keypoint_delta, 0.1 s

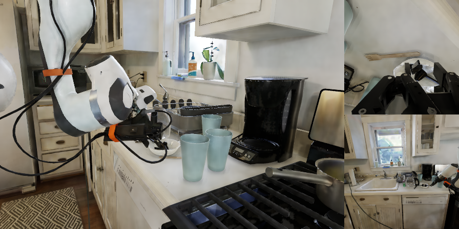R -60 263 718, 36 79 49, -92 20 35, 43. Camera 337, 1 21 98, 100 -3 0

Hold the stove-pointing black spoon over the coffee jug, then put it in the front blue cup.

R508517510500498501508499497
